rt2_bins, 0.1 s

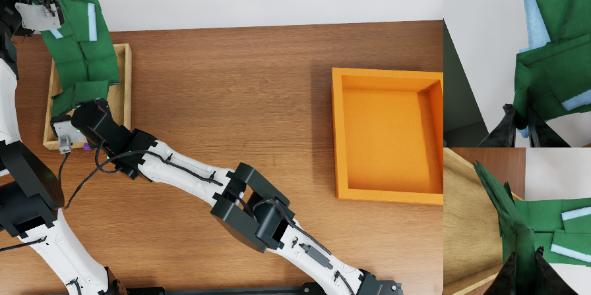R 415 325 163, 69 61 -38, 47 2 88, 12. L 615 413 316, 95 -6 -30, -29 10 -95, 12. Camera 15 10 903, 37 1 -93, -3 -100 -2

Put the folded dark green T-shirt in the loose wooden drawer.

0 129 129 117 128 133 128 255 130 128 127 129 126 128 255
